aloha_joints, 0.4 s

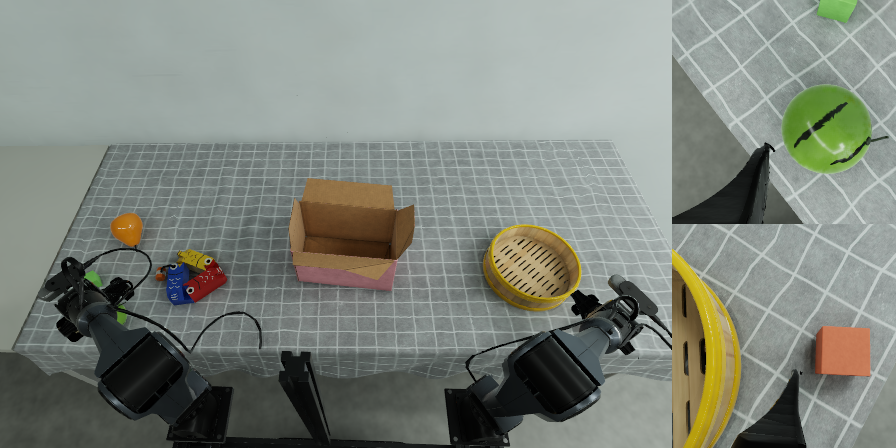R joints -60 79 -40 0 23 1, 175 -573 85, 27 -46 -85, -87 -49 -2, 59. L joints 54 71 -40 -2 35 3, 177 534 112, 26 38 -89, 78 -63 -3, 96. Camera -154 -21 939, 57 3 -82, 2 -100 -2
[0.937, 1.243, -0.706, -0.036, 0.617, 0.053, 0.96, -1.039, 1.379, -0.696, -0.008, 0.400, 0.012, 0.59]

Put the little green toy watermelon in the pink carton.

[0.958, 1.270, -0.693, -0.080, 0.590, 0.074, 0.98, -1.044, 1.385, -0.695, -0.007, 0.395, 0.001, 0.59]
